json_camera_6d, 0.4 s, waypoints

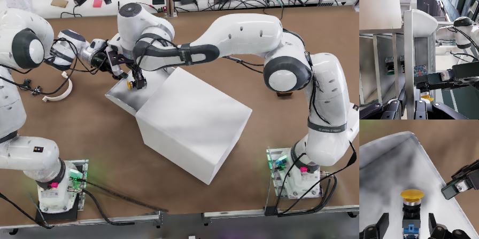R -175 -161 1056, -8 48 87, -35 -83 43, 61. L -239 -188 1115, 81 52 -27, 0 -46 -89, 14. Camera 1136, -1 -44 -90
{"right": {"position": [-0.175, -0.161, 1.056], "rotation": [-0.933, 0.275, -0.234, -0.353, -0.833, 0.426], "gripper": 0.061}, "left": {"position": [-0.239, -0.188, 1.115], "rotation": [0.587, -0.722, 0.366, -0.005, -0.455, -0.890], "gripper": 0.014}}

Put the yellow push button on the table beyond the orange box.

{"right": {"position": [-0.174, -0.155, 1.073], "rotation": [-0.936, 0.261, -0.235, -0.340, -0.844, 0.415], "gripper": 0.058}, "left": {"position": [-0.241, -0.184, 1.114], "rotation": [0.592, -0.716, 0.369, 0.000, -0.458, -0.889], "gripper": 0.000}}
